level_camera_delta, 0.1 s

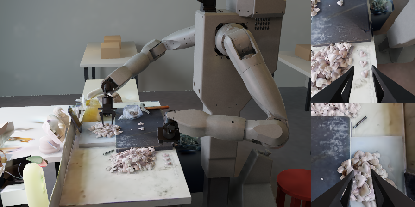R -267 812 1886, 2 88 -47, -99 -3 -11, 43. L 57 791 1617, -5 81 59, 100 3 3, 45. Camera 865, 0 34 94, 100 0 0

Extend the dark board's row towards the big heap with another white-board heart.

R498508496500501501501 L500500500500500500501
